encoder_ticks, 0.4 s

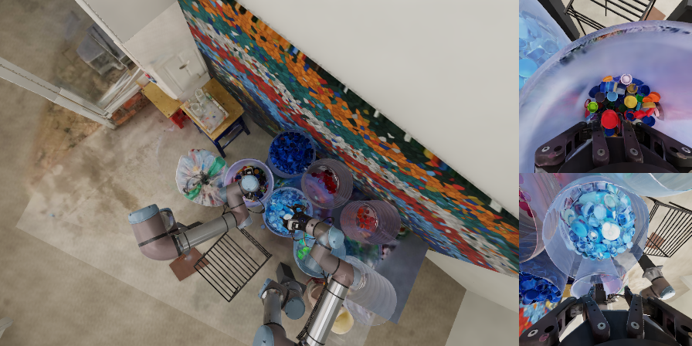R joints 87 -97 101 -92 -49 -85, 447 -98 368, 0 67 -74, -99 10 9, 61. L joints 49 -76 102 -119 -92 -53, 506 105 153, 1 -6 -100, -21 98 -6, 34. Camera 476 56 1569, 8 4 -100, 43 -90 0
3040,947,3198,1004,1495,1076,61,2601,1188,3214,695,998,1449,34

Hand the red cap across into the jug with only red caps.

3071,989,3187,970,1538,1072,61,2629,1143,3225,667,944,1475,0
